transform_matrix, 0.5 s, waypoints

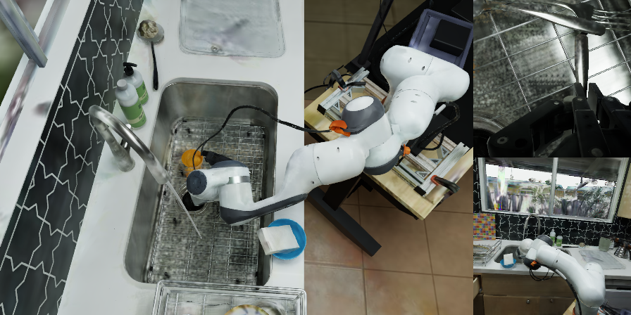R 571 -224 50, -42 -5 -91, -34 94 11, 11. Camera 925 188 1346, -31 -34 -89, -74 67 0
matrix: -0.841 -0.337 -0.422 0.571 -0.351 0.935 -0.047 -0.224 0.411 0.108 -0.905 0.050; gripper: 0.011

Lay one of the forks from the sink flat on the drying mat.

matrix: -0.837 -0.334 -0.433 0.572 -0.347 0.936 -0.052 -0.226 0.422 0.107 -0.900 0.043; gripper: 0.000
